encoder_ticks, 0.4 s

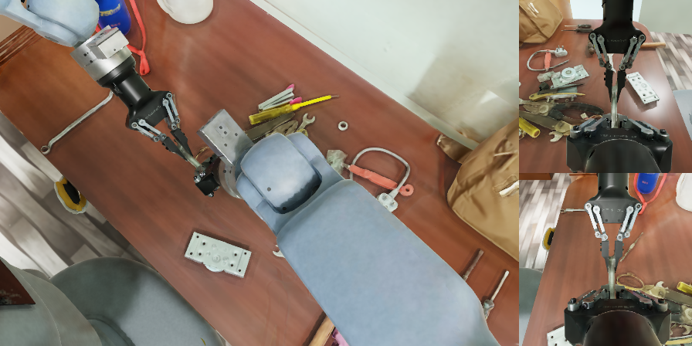R joints 29 52 -84 109 64 -29 -17, 370 66 107, 0 59 -81, 100 1 1, 10. L joints 127 37 -57 -106 -62 -11 29, 370 104 104, 0 -72 -70, -100 0 0, 12. Camera 228 -202 751, 29 26 -92, 67 -74 0
2383,2640,1098,3287,2776,1721,1854,10,3489,2467,1400,840,1343,1928,2377,12

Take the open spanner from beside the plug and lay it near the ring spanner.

2411,2651,1065,3290,2802,1739,1872,28,3490,2466,1400,842,1343,1926,2379,0
